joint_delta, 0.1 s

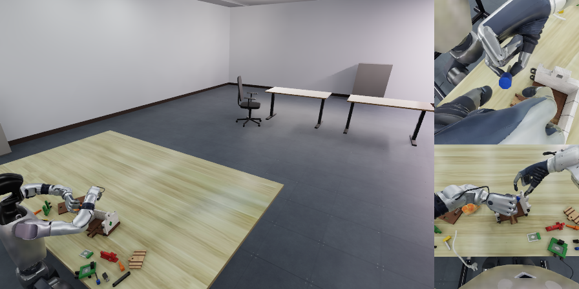R joints -68 -45 40 9 9 4 59, 306 -26 245, -53 39 -75, 72 67 -16, 33, tips -3 72 135, -1 119 133, -11 81 86, -26 81 86, -39 85 77. L joints -66 57 -73 3 95 -16 63, 275 -1 199, 46 -62 -63, -70 -69 17, 5, tips 5 86 129, 3 107 130, 12 82 88, 27 82 88, 40 86 79. Camera -206 -1270 1109, 76 50 -41, 55 -84 0

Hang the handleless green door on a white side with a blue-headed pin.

R526493508444489532471498t500500500i500500500 L500500500500500500500495t500500500r500500500
